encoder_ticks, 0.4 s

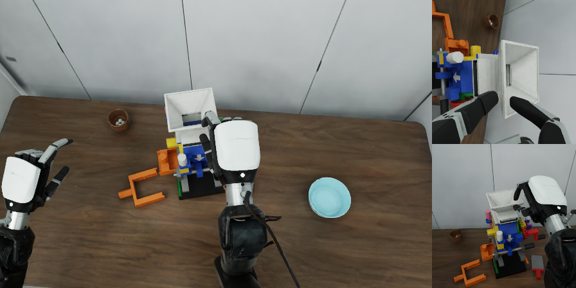R joints -44 16 9 -42 -103 11 69, 446 -3 360, 61 40 -68, 69 15 71, 13, tips 1 140 178, -6 169 174, -16 123 108, -30 128 112, -51 130 118. L joints 4 41 12 -26 34 -3 4, 406 320 247, 66 -46 -59, 54 -27 80, 70, tips 53 116 170, 49 206 163, 39 129 100, 54 131 101, 76 130 103. Camera 102 -56 1005, 44 4 -90, 8 -100 0
1546,2235,2145,1567,880,2177,2830,13,1,140,178,-6,169,174,-16,123,108,-30,128,112,-51,130,118,2094,2519,2182,1748,2439,2014,2090,70,53,116,170,49,206,163,39,129,100,54,131,101,76,130,103

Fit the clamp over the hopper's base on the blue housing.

1539,2241,2144,1565,866,2177,2844,19,1,141,178,-5,168,174,-16,123,108,-30,128,112,-51,130,118,2094,2519,2182,1748,2439,2014,2090,74,53,116,170,49,206,163,39,129,100,54,131,101,76,130,103
